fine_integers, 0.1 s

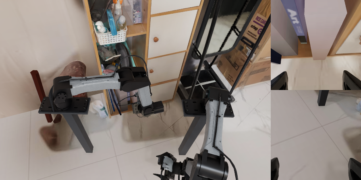R -159 -116 190, 24 83 -51, 97 -20 13, 86. L 227 -17 174, 70 22 -68, 28 -96 -1, 67. Camera -440 -9 1206, 61 1 -80, 2 -100 0
-15916,-11562,19035,-17630,-15422,-11241,8576,22733,-1715,17424,-27401,-3927,-12001,6684

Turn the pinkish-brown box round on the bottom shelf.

-17143,-11074,19522,-17576,-15122,-11102,8546,23065,-1359,17117,-27309,-3991,-12079,6658
